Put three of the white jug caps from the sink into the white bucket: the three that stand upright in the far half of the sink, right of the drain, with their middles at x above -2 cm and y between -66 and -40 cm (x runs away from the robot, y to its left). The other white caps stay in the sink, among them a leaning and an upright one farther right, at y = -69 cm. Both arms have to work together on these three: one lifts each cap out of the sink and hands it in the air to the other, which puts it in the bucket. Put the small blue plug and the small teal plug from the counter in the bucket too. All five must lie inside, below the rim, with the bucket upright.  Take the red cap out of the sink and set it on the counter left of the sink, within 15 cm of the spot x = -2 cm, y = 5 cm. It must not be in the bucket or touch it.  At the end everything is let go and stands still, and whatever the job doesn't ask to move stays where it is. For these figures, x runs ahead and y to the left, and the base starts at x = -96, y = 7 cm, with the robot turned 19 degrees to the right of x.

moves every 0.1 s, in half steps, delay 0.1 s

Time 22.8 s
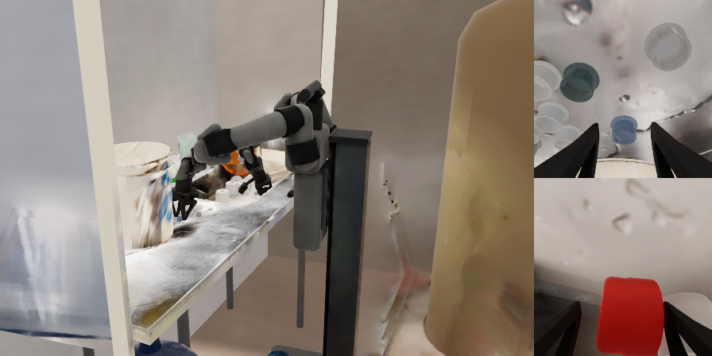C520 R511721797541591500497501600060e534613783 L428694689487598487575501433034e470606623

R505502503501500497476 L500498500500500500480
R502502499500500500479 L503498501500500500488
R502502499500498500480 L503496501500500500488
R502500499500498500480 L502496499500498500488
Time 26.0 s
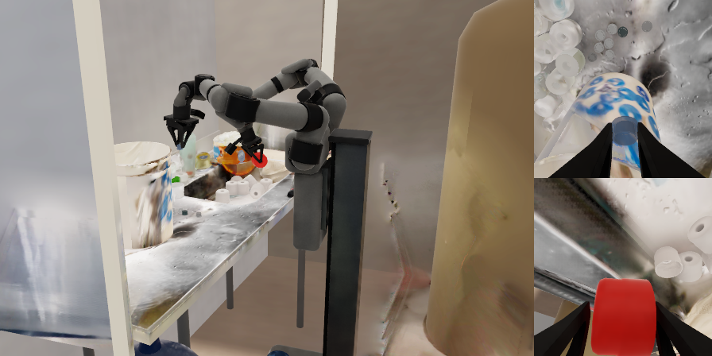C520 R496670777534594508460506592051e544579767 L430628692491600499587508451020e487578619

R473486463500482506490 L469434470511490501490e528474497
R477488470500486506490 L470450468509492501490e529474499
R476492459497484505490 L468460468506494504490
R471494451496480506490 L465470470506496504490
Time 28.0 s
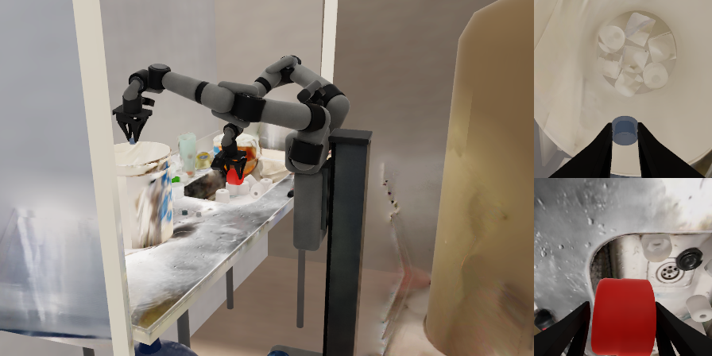C520 R474671727512599512411505546051e525574754 L400614656490599514595514473020e490578616

R472502442496480506490e470510491 L499496503e506488513
R471500444496480506490e470512493 Le507488515
R474502446496482506490 L499494503
R475506443496482506490 L497488505
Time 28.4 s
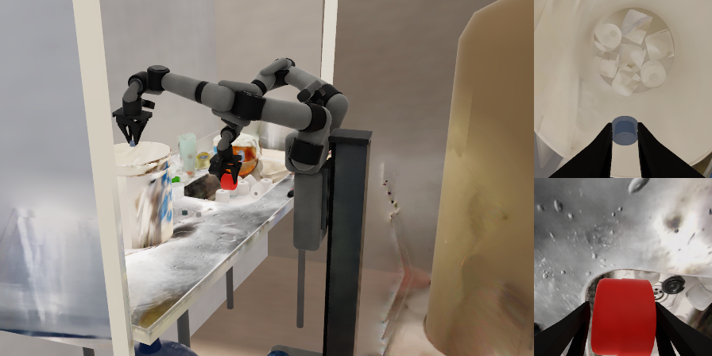C520 R469672716507599511406503533051e519576751 L400615656491599512595512472020e490577617

R474508441496484506490
R471508444497488505490
R472512446497492503490
R476514445497494503490
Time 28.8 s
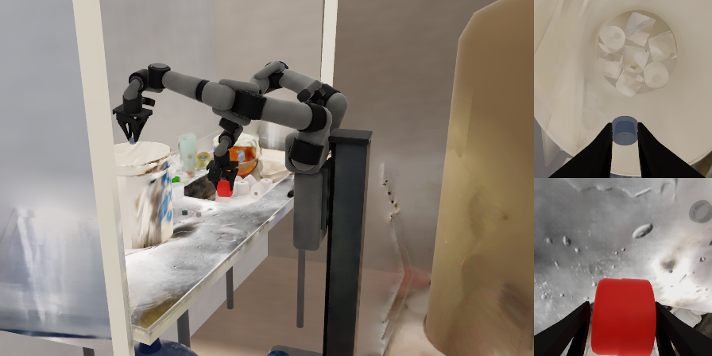C520 R466674705504599510403502523051e513578747 L400613657490599513595514471020e490576618

R484508465 Le506490513
R488508470 Le507488515
R484510470 L499494503
R483512468 L499494504
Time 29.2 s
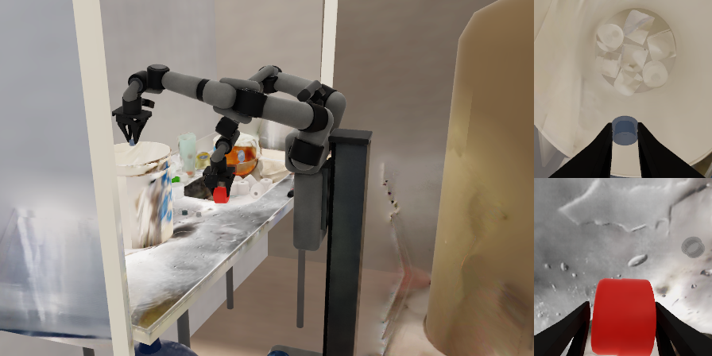C520 R463677698503600509402501520051e507582743 L400614656490599513595513472020e491575619

R492506475e481518494
R490504482e484516497
R489504485
R489504485
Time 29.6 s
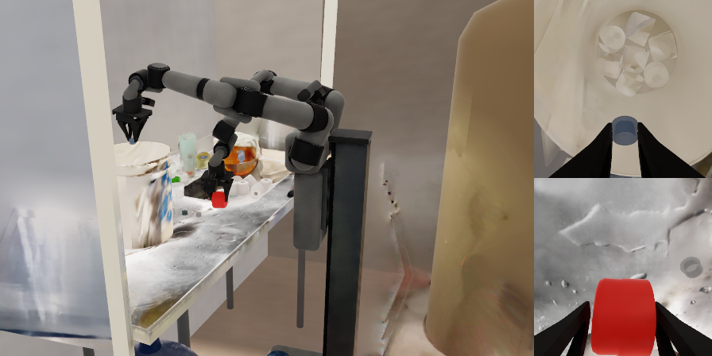C520 R462679694504600509402502520051e503585741 L400614657490599513595514471020e491575619

R491502484
R489502485 Le506490511
R491502484 Le506490513
R489500487 L501494502
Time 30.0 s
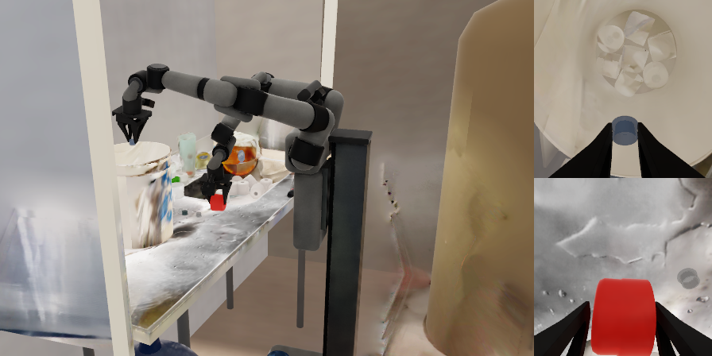C520 R461681691503600509402501520051e501587739 L400614656490599513595513472020e491575620

R492498490 L501494504
R494496496
R493496498
R493494498
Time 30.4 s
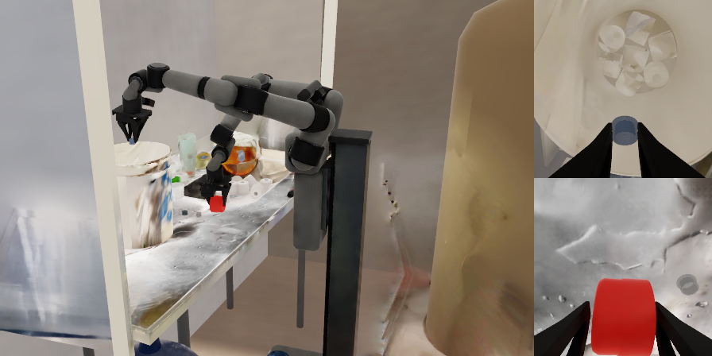C520 R461681690503600509402501520051e500588738 L400614657490599513595514472020e492574621

R493494498
R493494498
R496496499
hold
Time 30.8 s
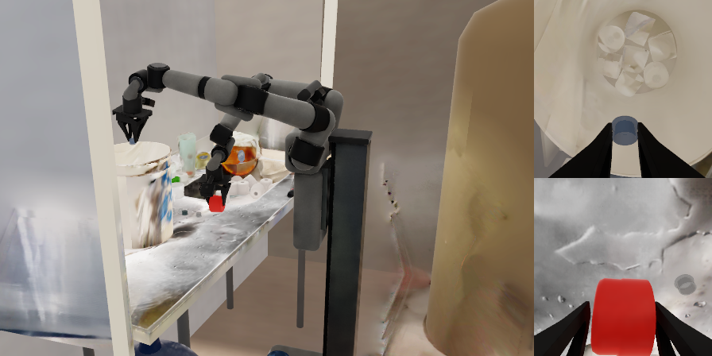C520 R460681690503600509402501520051e500588738 L400614657490599513595514472020e492574621

hold
R500512500 L500520500500500494490
R500526500 L498540501501500489490
R504534499499498498490 L501556502501500485490
R506536500 L500566500500500481490
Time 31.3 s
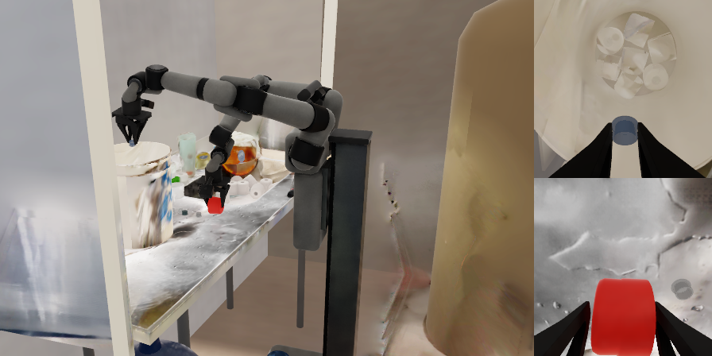C520 R460683689502600508402500521051e499589738 L400617657493599514595511472020e490575621

R504530499 L500564500499500484490
R501524497 L503564501498500488490
R500512500500498500518 L504564501499500492490
R500506500500498500518 L502562499
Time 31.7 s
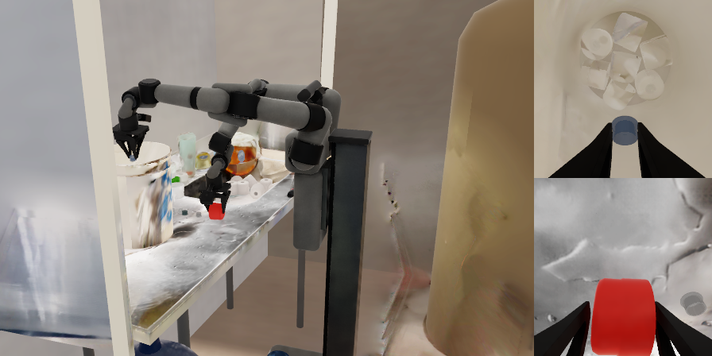C520 R460688689503600508402501520051e497593738 L399629657501599513596503472020e486578622

R502502499500498500515 L502562499
L503562495
L503562495
L503562495
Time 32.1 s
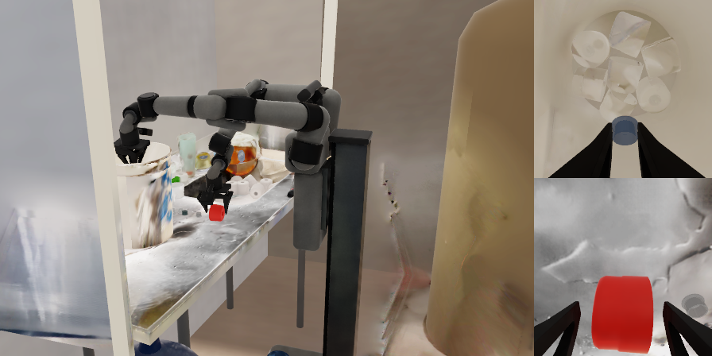C520 R460688689503600508402501520067e497593738 L399641658502599513596502470020e484581621

R501472497 L503558495
R501440496 L503556495
R497440497 L503542495
R495438504 L503540497
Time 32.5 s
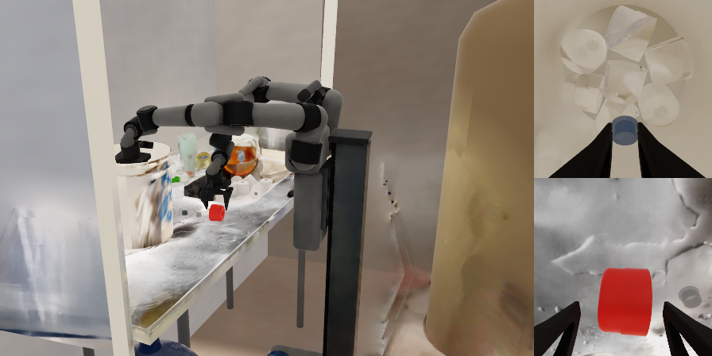C520 R460683688502600508402501519067e499589737 L399651658502599514595502470020e483584620

R501432508 L503540497
R499428511 L504542494
R494436527501504502500 L504550494
R502448550501506502500 L503552495
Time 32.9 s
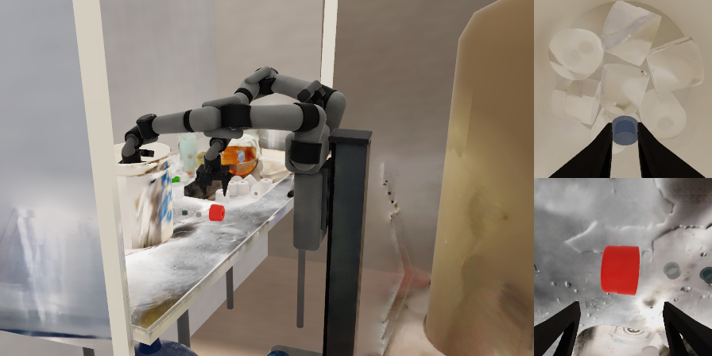C520 R459670690503600508402501520067e505581738 L399658658502599514595503470020e481586620

R498466539 L505538496
R499482536498504501500 L505536496
R502490539497504499500 L501538497
R504492556499506498500 L503530497499498496515
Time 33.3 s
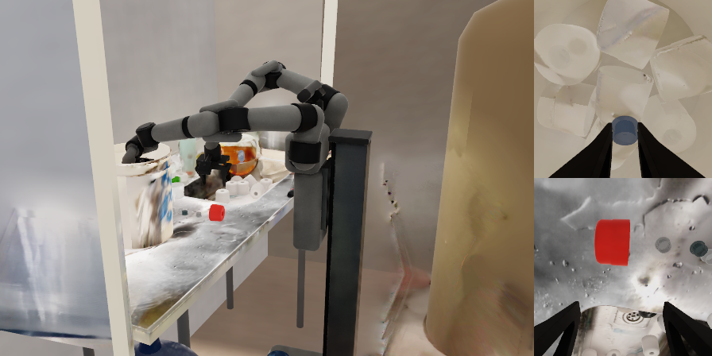C520 R459665697502600507403500522067e511577742 L399665658502599514596503471020e480588620

R500494557500506500500 L505518496499500496515
R503496547 L502474499497500499511
R503498541500504500500 L501442497
R501496535e515502527 L501430497
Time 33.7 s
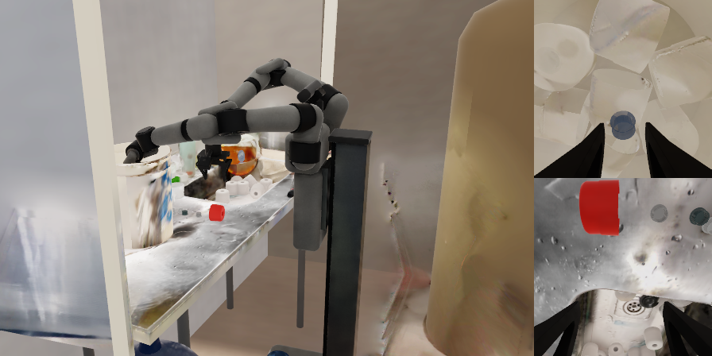C520 R458664707502600507403500526067e516576747 L400666658504599514596500471032e479589620

R502496533498504501500e514504525 L497424497
R504500532 L500424494
R504498532497504499500 L498420494
R505500522 L499444496
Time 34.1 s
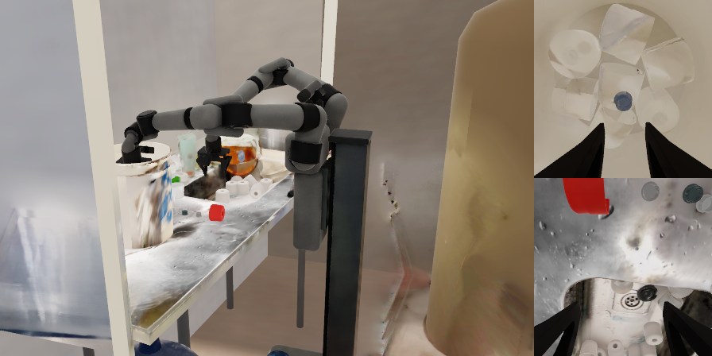C520 R458664714501600506404499528067e519576751 L400652658503599513595501470032e482585620

R505500522 L501446496
R502498527499502498500 L503436495
R504498537 L501424496
R502496525 L498440501
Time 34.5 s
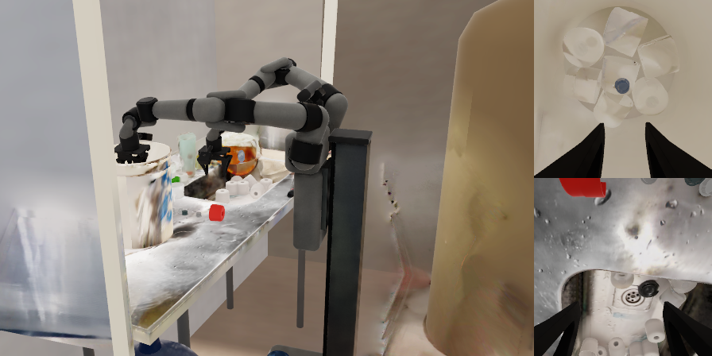C520 R458664719502600506404500529067e521576753 L400641657504599513596500472032e484582621

R501496523500504500500 L501446504
R501496529 L504438501
R502498537500504500500 L504426501
R502496525 L501442504
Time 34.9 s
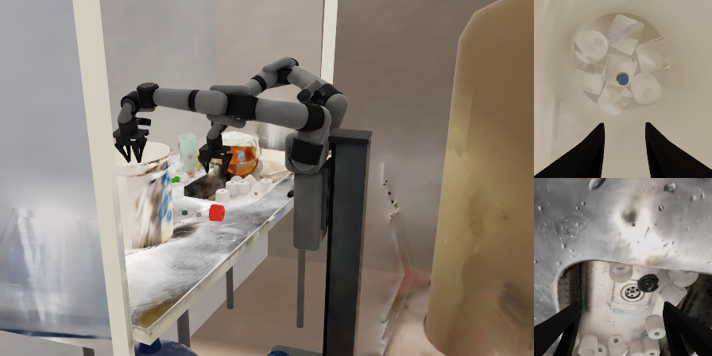C520 R458664724502600506405500531067e524576755 L400629657504599514596500472032e486579623

R500496525498504501500 L512454517498498501500
R499496536 L525454530497494499500
R501496542500506500500 L525452532497494499500
R500494546500508500500 L530462541497494499500
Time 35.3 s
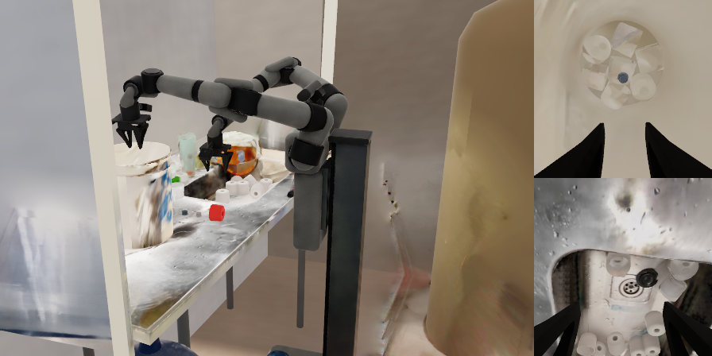C520 R458664730502600505405500532067e527576758 L402618661502599513597502475032e488575625

R497494549 L536480545497492497500
R498496564498508501500e525508525 L543490553497490497500
R500496570498510501500e526510529 L545488561497490499500
R502500571497510499500 L543488562498490501500e525474532
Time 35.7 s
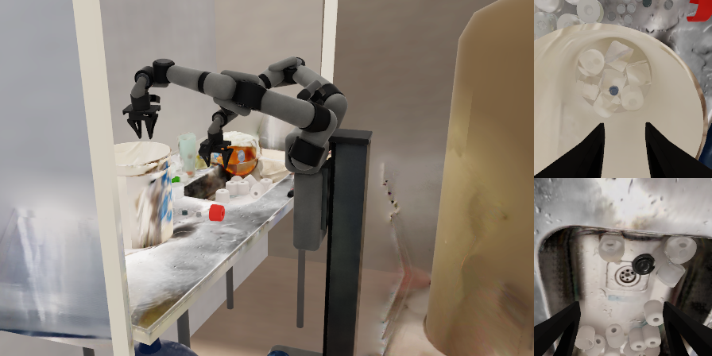C520 R458664740502600506407500536067e531576760 L409614670502599512598500481032e491572628

R500498546 L529492543498494501500e519480527
R500498546498506501500 L529488543496492501500
R502500556 L536488551496488501500
R503500573498508501500 L546488563498488501500
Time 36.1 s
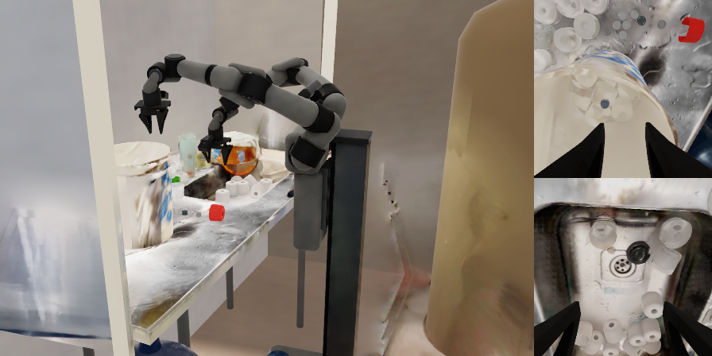C520 R457663750501600504408499538067e534577764 L415613679501599511599500488032e494568633

R504500551499508498500 L533494548
R503500541499506498500 L526498536497494499500
R500500544497504499500 L530502539497490499500
R501500554497506499500 L534508546496488501500
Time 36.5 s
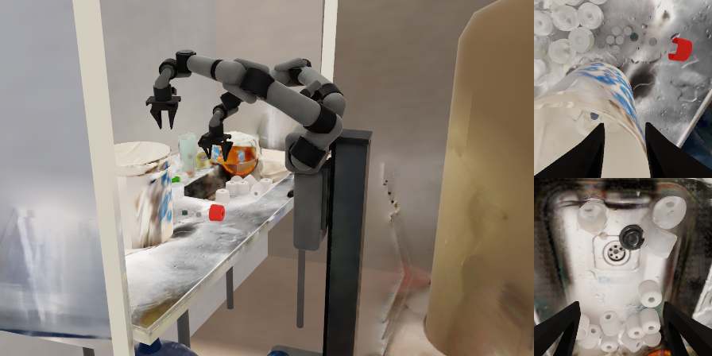C520 R457663760500600504409499542067e537578766 L422612689501600510600500494032e496566637

R505502559499508498500 L538516553496490499500
R504504556500506500500 L533528544496488499500
R503504554498506501500 L526536536496488499500e503496528
R505508555497508499500 L522546529497488499500e497500522
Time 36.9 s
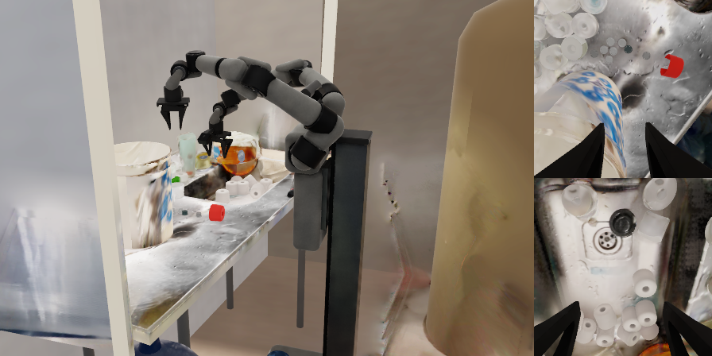C520 R456663771500600503411498545067e538580767 L428616698500600507600500502032e497565642

R506510557497508499500 L518550522496488499500
R503512554497506499500e502520520 L513556513497490499500
R503514554497506499500 L507562508497490499500
R504522551497508499500 L505566503497490497500
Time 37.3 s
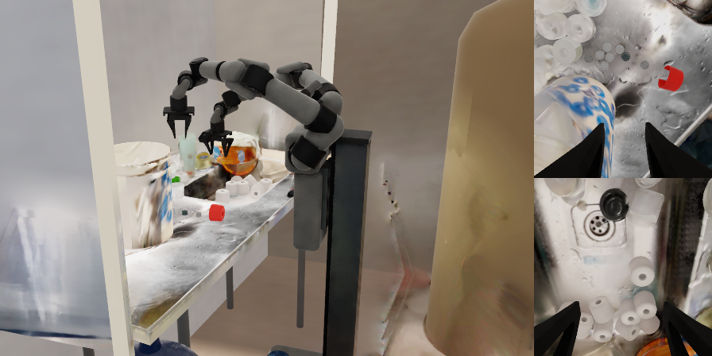C520 R456665782501600502412499548067e539583770 L430626701498600505599501510032e495566645

R505524549497508499500 L505562503497492497500
R502532546498506501500 L508566504499492496500
R499540549498506501500 L507572502499490496500
R502546552500508500500 L506578500497490497500
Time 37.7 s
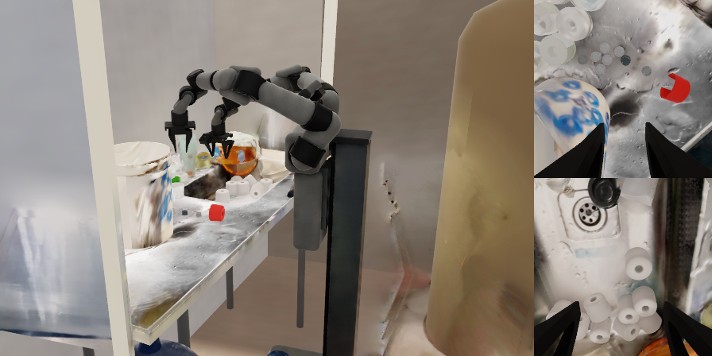C520 R457671791501600501415501552067e537587773 L430638702498600504599501516032e490570645

R503532535 L504554499497492497500e467526496
R499536523498504501496 L507552502499494496500e467528496
R495544525 L503562501497490499500
R500558534500506500500 L508578498497488497500
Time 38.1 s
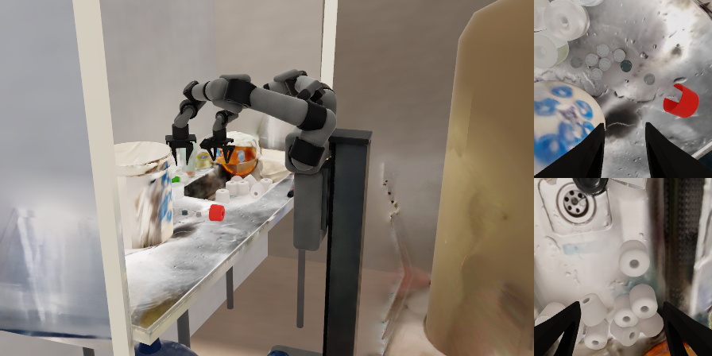C520 R457679798501600500417500555065e535591775 L430650702497600503598502522032e483575645

R502544520 L508558498497494497500
R503546516 L506554498499494496500
R495548518499502503500 L504562501497492499500
R499556523 L506574500497492497500
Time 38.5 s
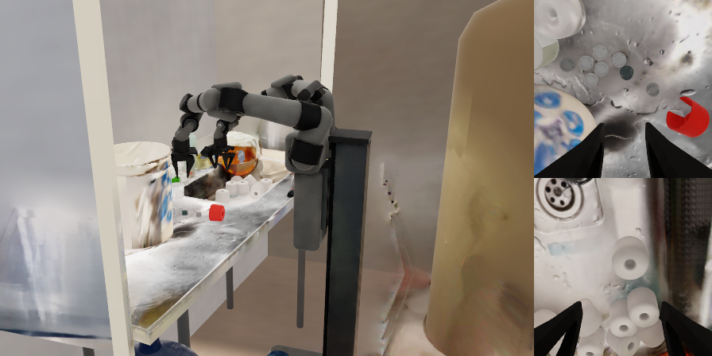C520 R457688803501600500418501557063e532596777 L430662702497600501596502528032e478581646

R505548515 L505558496497494497500
R500536506500502500500 L502544499
R493530504 L503538501
R493526504 L504536501
